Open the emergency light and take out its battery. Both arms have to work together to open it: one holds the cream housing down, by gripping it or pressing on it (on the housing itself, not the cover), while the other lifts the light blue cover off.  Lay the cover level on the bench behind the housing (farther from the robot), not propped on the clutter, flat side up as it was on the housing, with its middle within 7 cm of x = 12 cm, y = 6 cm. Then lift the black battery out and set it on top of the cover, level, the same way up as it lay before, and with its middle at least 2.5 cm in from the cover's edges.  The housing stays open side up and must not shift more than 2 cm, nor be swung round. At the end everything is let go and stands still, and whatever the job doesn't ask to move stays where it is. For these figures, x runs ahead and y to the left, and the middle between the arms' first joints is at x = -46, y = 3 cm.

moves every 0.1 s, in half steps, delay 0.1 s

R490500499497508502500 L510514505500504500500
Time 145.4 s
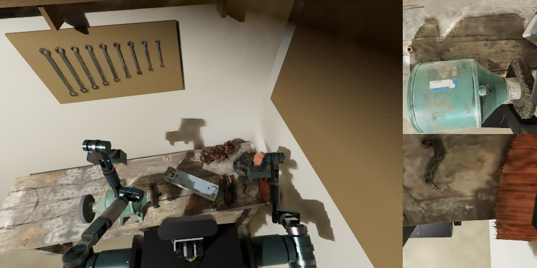C552 R588790378502600500600498506080e599772316 L384721374499596527600499507080e395734337

R480502498492514503500 L523526511502506499500
R457504499487528506500 L543554520502512499493
R440504497484540508500 L560576529501516502493
R424504495480546510500 L568590531501520502491
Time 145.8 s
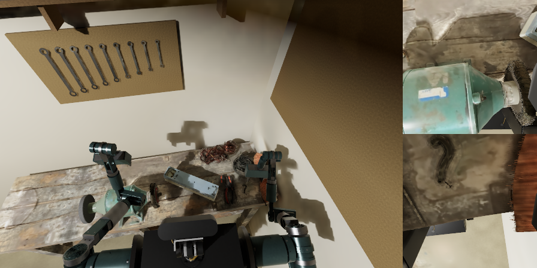C552 R582791378499600494599500489080e593771318 L389730377501596527600499502076e397741333

R417504495477550512500 L573594530500522500493e499568453
R415504496477550512500 L573596530500520500491e486564455
R415504496477550512500 L570598530500520500493
R415506496477552512500 L573598530500520500492
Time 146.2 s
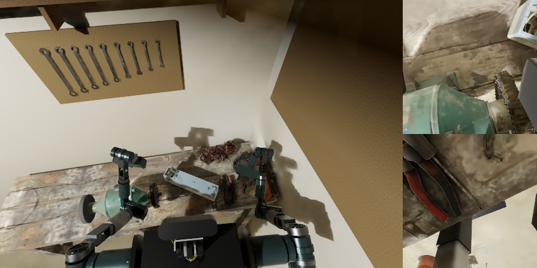C552 R565792377486597480588503452080e576769321 L404749384504596528599499487064e398754324

R415506496477552512500 L573596530500520500493
R415504496477552512500 L573596530500520500491e470532471
R414504494477552512500e442484494 L573596530500520500493e460526478
R421504495479546511500e458490489 L563592529501520502492
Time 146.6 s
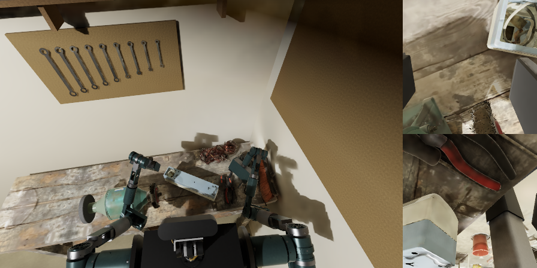C552 R548794377469591474561498421080e559765321 L419769391509596528596499472053e396762317

R434504496480542510500 L565584528501520502494
R450502496485530507500 L549560519500514500495
R465502496490518506500 L533540512500508500500e474498504
R485500498495508503500e512508497 L519516507e472494508
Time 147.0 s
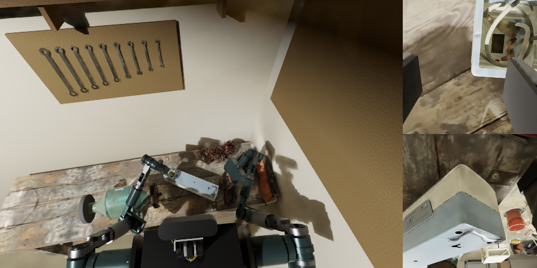C552 R535794377456586474538491408080e551763319 L430786396511596526592500461046e394765314

Re523512500
R506502499 L504496502
L506498501
L506496501
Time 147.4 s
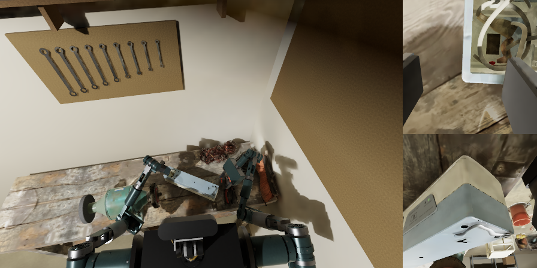C552 R533794377454585474535491407080e552764318 L431788396511596525592500460045e391765314

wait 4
R495516496500500500490 L503514508503500498500
R489534493500500500490 L506528513
R481556488500502500476 L508540516505500497500
R476570484500502500478e526532465 L509548518507500496500e473510486
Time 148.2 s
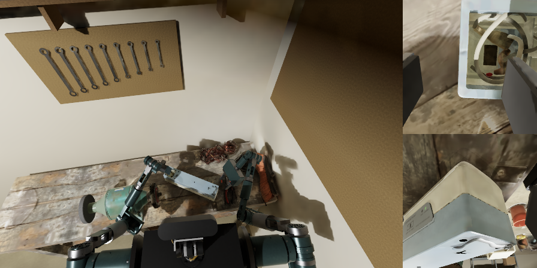C552 R532799376454585474535491407066e553766316 L433790399513595529592499460045e390765314

R472556482498500501487e533530470 L506546513e472504494
R478538483499498498493 L500540512
R477524489499500498495 L504534510
R475518490 L505532509
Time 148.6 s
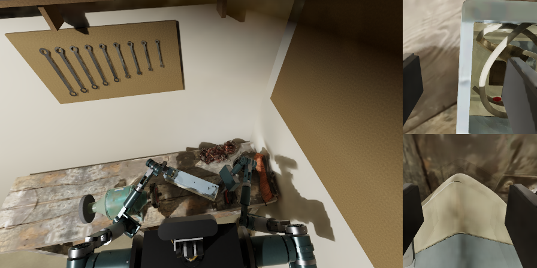C552 R527810373454585474535490407047e556770310 L434799402514594531592500460045e387767312

R484510493500498500490e527512495 L502518503498500501481
R496504498500498500490e540514501 L500504500498500501481e484494508
R507506500499500498487 L500500500500500500467e481494507
R502504499500500500490 L497500502501500502472
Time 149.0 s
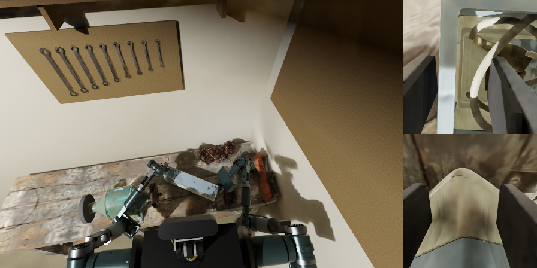C552 R524812372454585473535490407035e559772309 L435803402514594530592500460019e386767312

R500506500500500500488 L498500501500500500492
R500508500500500500490e526508500 L500500500500500500492
R500504500500500500493e526508500 L500500500500500500492
R502504499
